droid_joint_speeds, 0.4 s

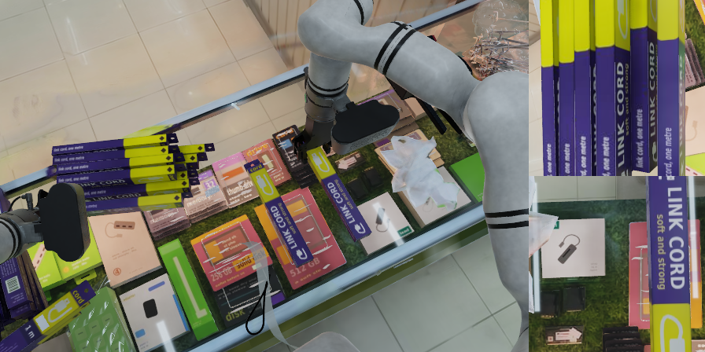R joints -86 -67 17 -41 -57 -91 23, 416 -203 21, -3 -1 -100, 0 100 -1, 43. L joints -54 -61 109 82 101 76 -105, 496 238 30, 47 -17 -87, -82 29 -50, 16. Camera 118 43 743, 37 -18 -91, -43 -90 0

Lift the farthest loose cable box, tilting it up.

[0.13, 0.08, 0.02, 0.03, 0.04, -0.16, 0.03, 0.29, 0.01, 0.18, -0.12, 0.16, -0.12, 0.16, -0.08, 1.00]
